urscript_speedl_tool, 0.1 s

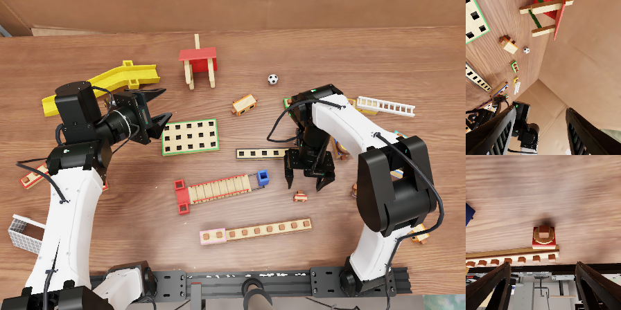R 174 800 206, -4 87 -49, 100 0 -7, 64. L -152 621 340, 62 43 65, -15 -75 64, 53. Camera 872, -1 94 34, 100 1 0

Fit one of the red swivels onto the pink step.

speedl(in_tool([0.000, 0.005, 0.019, 0.00, 0.00, 0.00]), a=5) # right
rq_move(71) # right
speedl(in_tool([0.000, 0.000, 0.000, 0.00, 0.00, 0.00]), a=5) # left
rq_move(105) # left
